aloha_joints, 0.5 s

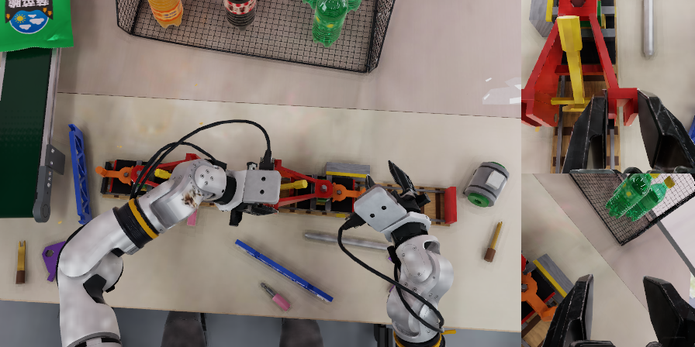R joints -12 -38 -13 -38 -17 47 51, 332 -209 159, 88 20 -43, 45 -66 61, 36. L joints -68 35 -58 9 -34 36 -51, 297 -45 69, -4 -70 -71, -100 6 0, 20. Camera 139 -29 850, 26 1 -97, 3 -100 0
[-1.193, 0.605, -1.018, 0.163, -0.592, 0.621, -0.891, 0.24, -0.204, -0.661, -0.228, -0.666, -0.302, 0.812, 0.893, 0.44]

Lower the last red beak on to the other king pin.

[-1.233, 0.500, -1.026, 0.216, -0.598, 0.673, -0.848, 0.00, -0.204, -0.661, -0.228, -0.666, -0.302, 0.812, 0.893, 0.44]
